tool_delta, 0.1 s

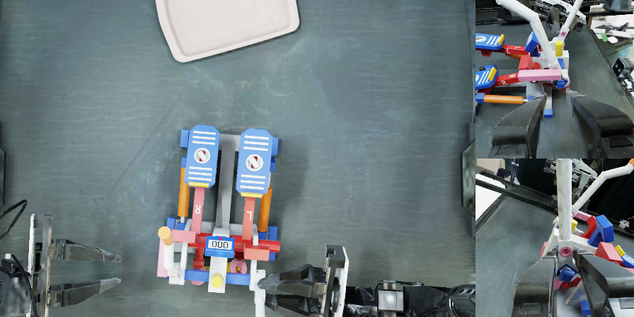R 50 757 -164, -100 0 7, 6 -38 92, 15. L -160 725 -127, 96 28 -5, -5 1 -100, 21. Camera 871, 2 100 3, 100 -2 0

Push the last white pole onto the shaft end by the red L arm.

R500503498501500508485 L510491472500500499501
